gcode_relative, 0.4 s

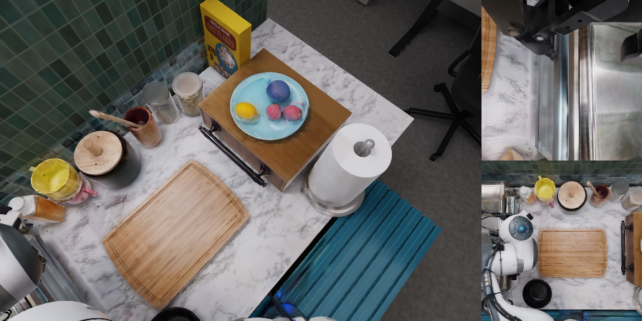R 553 324 252, 1 43 -90, 2 90 43, 85. Camera 226 -72 943, 25 -25 -93, -72 -69 0

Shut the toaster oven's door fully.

G91 G1 X-20.0 Y-69.0 Z5.1 A-7.2 B4.7 C-18.1 S84.5
